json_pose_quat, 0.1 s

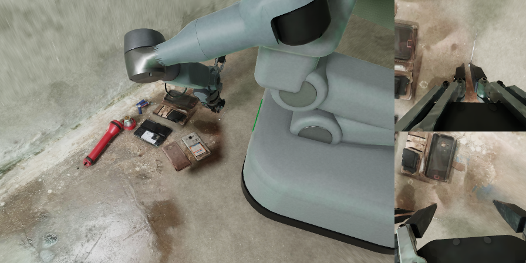R 276 -267 127, 28 6 -96, 18 -98 0, 101. L 213 -114 49, -7 -41 -91, -100 -1 8, 11. Camera 3 780 1019, 20 -61 -77, -95 -32 0
{"right": {"position": [0.276, -0.267, 0.127], "rotation": [0.015, -0.985, -0.089, -0.145], "gripper": 0.101}, "left": {"position": [0.213, -0.114, 0.049], "rotation": [0.174, 0.700, -0.682, 0.118], "gripper": 0.011}}

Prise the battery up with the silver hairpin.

{"right": {"position": [0.276, -0.267, 0.128], "rotation": [0.016, -0.985, -0.088, -0.145]}, "left": {"position": [0.201, -0.136, 0.043], "rotation": [0.187, 0.667, -0.708, 0.136], "gripper": 0.010}}
